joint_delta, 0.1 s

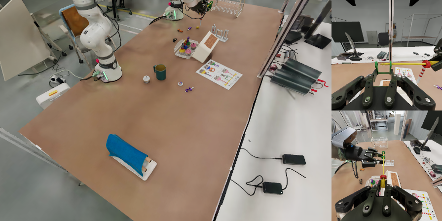R joints 15 -2 19 -120 58 136 -88, 473 -64 366, 6 74 -67, 100 -9 0, 17. L joints 35 -18 -88 -130 86 144 -125, 472 86 338, 94 -4 -33, -5 -100 -1, 46. Camera 861 -1148 858, -32 50 -81, 86 50 -3

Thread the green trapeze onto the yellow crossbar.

R500500500500500500500484 L549500447524478500516460
